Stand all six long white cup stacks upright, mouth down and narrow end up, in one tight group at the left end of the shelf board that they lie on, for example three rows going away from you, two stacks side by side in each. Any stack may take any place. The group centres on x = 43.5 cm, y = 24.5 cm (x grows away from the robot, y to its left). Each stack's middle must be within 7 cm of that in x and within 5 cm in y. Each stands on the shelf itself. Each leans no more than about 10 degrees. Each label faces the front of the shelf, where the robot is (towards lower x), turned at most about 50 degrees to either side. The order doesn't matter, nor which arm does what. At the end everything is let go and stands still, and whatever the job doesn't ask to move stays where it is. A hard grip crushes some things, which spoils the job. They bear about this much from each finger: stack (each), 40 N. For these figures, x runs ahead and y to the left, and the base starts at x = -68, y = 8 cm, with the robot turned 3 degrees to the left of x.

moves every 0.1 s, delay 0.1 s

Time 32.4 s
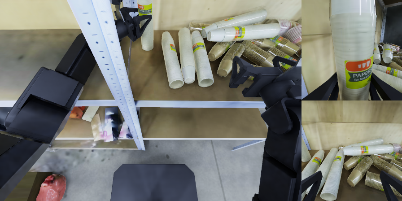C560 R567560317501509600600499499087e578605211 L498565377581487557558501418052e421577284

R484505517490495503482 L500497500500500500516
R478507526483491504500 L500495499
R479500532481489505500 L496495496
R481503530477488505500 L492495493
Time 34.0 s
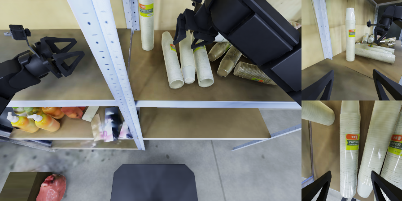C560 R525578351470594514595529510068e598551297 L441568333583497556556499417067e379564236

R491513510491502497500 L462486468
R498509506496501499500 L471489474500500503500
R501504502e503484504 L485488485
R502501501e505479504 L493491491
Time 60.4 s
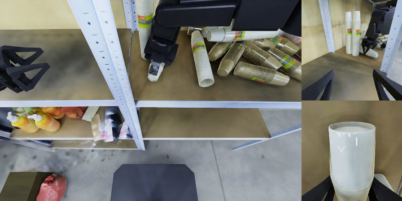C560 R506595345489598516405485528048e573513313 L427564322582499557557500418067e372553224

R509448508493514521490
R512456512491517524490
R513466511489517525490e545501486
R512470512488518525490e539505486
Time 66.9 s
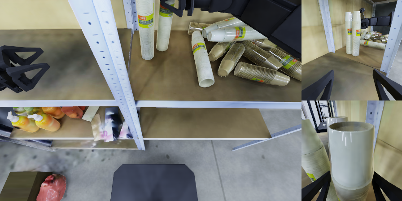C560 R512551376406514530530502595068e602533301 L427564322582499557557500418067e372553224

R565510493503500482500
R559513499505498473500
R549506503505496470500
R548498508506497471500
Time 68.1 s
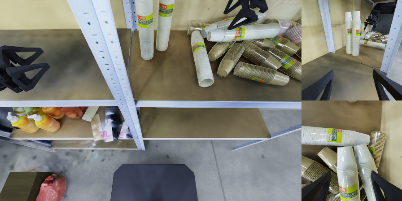C560 R573568370474595519493478597068e611509296 L427564322582499557557500418067e372553224

R539500498500499479500
R527505499500499484500
R512506498499499492500e496490501
R505505499500499496500e495489502
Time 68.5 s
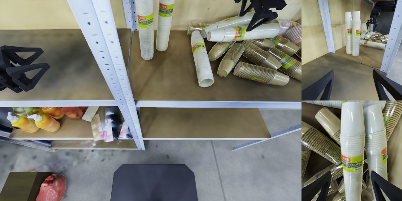C560 R585571368497598517488483598068e610505296 L427564322582499557557500418067e372553224

R501497502501499497500
R498493501
R498494501
R500494501
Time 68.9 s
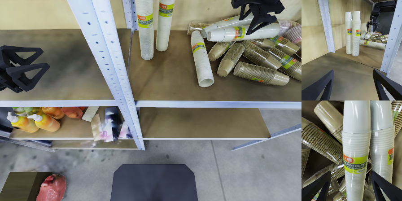C560 R585572369499598517488483598068e609504297 L427564322582499557557500418067e372553224

R499494501
R500493501
R500495501
R500497500
hold
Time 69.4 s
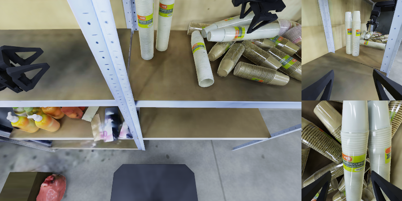C560 R585571369499598518487482598068e609503297 L427564322582499557557500418067e372553224

hold
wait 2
R500501501
R500503502
R502512504500501498500
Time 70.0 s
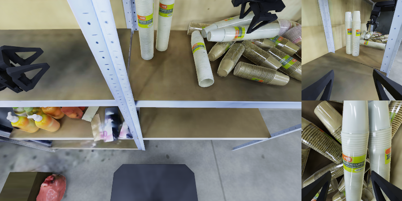C560 R585571369500598518487482597068e609504297 L427564322582499557557500418067e372553224

R501521506500501497500
R499528506e488507510
R497534503e488510510
R503528502498501497500
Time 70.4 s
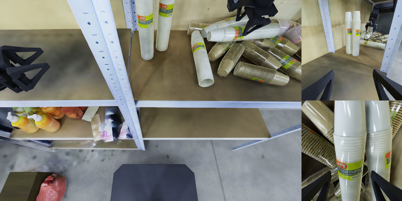C560 R585578372502598520486480597068e607505299 L427564322582499557557500418067e372553224

R502523502
R501515501
R501510500
R501506500
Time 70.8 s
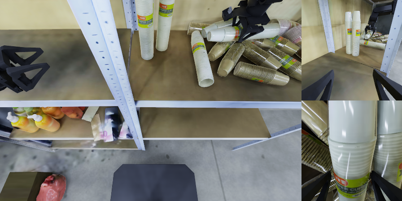C560 R585582373502598520487481597068e605507300 L427564322582499557557500418067e372553224

R501506499
R500506499
R500506499
R500506498
R500506499
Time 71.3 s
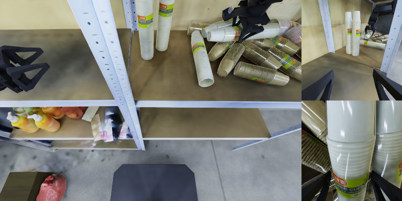C560 R586583373502598520487481597068e605507300 L427564322582499557557500418067e372553224

R499504499
hold
hold
hold
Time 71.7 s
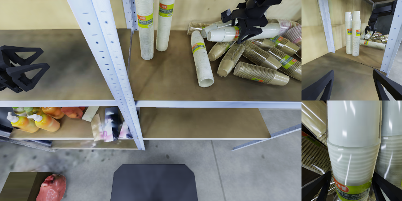C560 R585584373503598519487482597068e604508301 L427564322582499557557500418067e372553224

hold
R500499500500500500492
R500499500500500500492
R500499500500500500485
R500499500500500500485
R500499500500500500485
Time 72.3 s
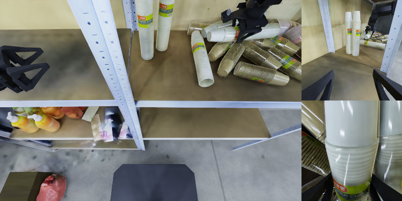C560 R585584373503598519487481597048e604508301 L427564322582499557557500418067e372553224

R500499500500500500491
R500499500500500500494
R500499500500500500494
R500499500500500500494
R500493500500500500504
R500488500
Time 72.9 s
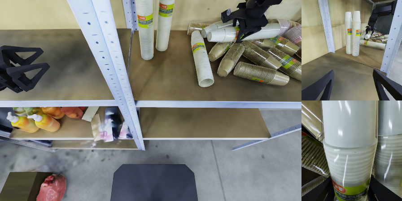C560 R585584373503598519487482597046e605508300 L427564322582499557557500418067e372553224

R491469500504502506500
R482454500508504512500
R473444501516506518500
R466447499519509522500
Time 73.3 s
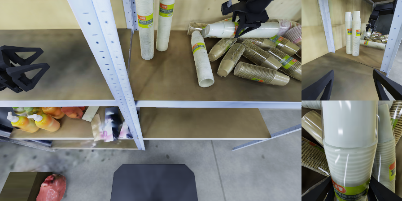C560 R578573374491595528499471596046e610507296 L427564322582499557557500418067e372553224

R456460489517507523500
R450466486516505523500
R448472481514505523500
R450475480513507523500
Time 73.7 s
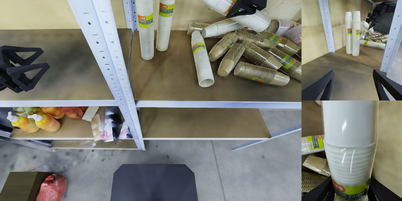C560 R564559373471581551522454586046e621508287 L427564322582499557557500418067e372553224

R452474479513507523500
R451475477513507524500
R453480475512508523500e504535494
R454483473511508523500e498539499
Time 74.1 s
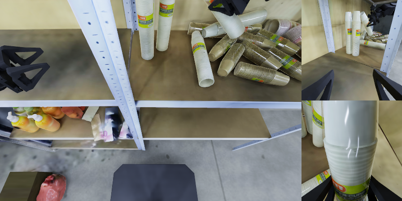C560 R546550368458554573555452568046e624520284 L427564322582499557557500418067e372553224

R454488472510508524500
R450489471510507524500
R452496468509507525500
R456503467509508525500
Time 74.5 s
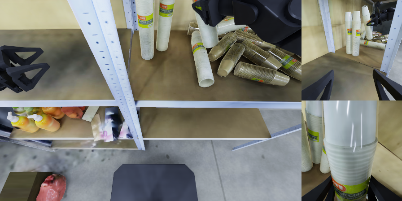C560 R534548362459532586578463551046e621535285 L427564322582499557557500418067e372553224

R461511468507508525500
R463515470506508524500
R472513482504507519500e461555498
R475513492502504515500e466544495
